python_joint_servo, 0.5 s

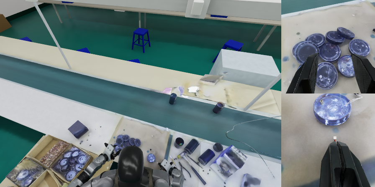R joints 36 -17 -20 -23 0 0 66, 122 -164 17, 52 63 -58, 76 -65 -1, 0. L joints 45 75 25 -50 -61 14 -9, 204 134 135, 67 -57 -48, -65 -76 1, 43. Camera -103 -54 1101, 65 2 -76, 1 -100 -3
right.servo_j([0.622, -0.295, -0.349, -0.396, -0.003, -0.003, 1.151])
right.gripper.move(0.000)
left.servo_j([0.778, 1.301, 0.439, -0.879, -1.063, 0.252, -0.162])
left.gripper.move(0.043)

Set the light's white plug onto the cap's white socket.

right.servo_j([0.651, -0.316, -0.396, -0.509, 0.056, 0.071, 1.179])
